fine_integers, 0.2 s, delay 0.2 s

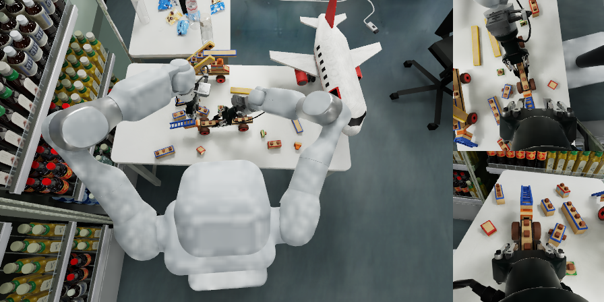R 509 16 60, -3 71 -71, 100 4 0, 31. L 476 78 235, 3 -4 -100, -98 22 -4, 41. Camera -27 -25 1216, 32 -1 -95, -6 -100 -1
50944,1631,5999,-17240,-17890,-7136,3133,47569,7837,23530,19575,-24470,813,4115

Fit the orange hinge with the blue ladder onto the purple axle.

50899,1476,4746,-17295,-17890,-7101,0,47560,7853,23528,19576,-24473,796,4117
